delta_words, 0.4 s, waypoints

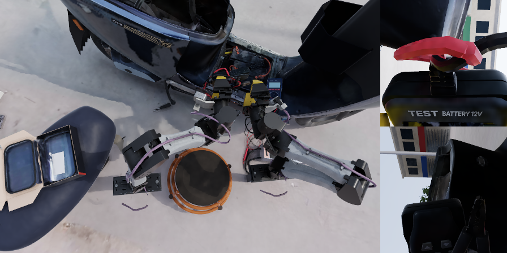R 274 701 399, -11 1 99, 7 100 0, 94. L 148 702 420, -4 -1 100, -6 -100 -1, 75. Camera 953, 5 94 33, 100 -6 0

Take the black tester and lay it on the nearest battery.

R open 1 L down 5 tipnear 1 tipleft 1 close 18
